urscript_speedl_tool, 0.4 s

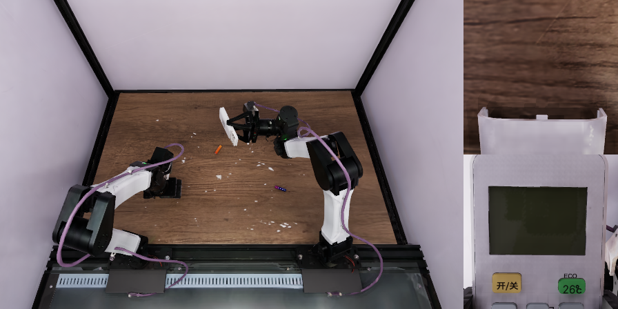R -9 720 547, -100 -7 -5, -7 99 9, 54. L -249 928 405, -1 98 18, 100 1 1, 80. Camera 946, -1 85 52, 100 1 0

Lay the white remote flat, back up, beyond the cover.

speedl(in_tool([0.000, 0.000, 0.000, 0.00, 0.00, 0.00]), a=5) # right
rq_move(222) # right
speedl(in_tool([0.003, -0.002, -0.020, 0.00, 0.00, 0.01]), a=5) # left
rq_move(42) # left
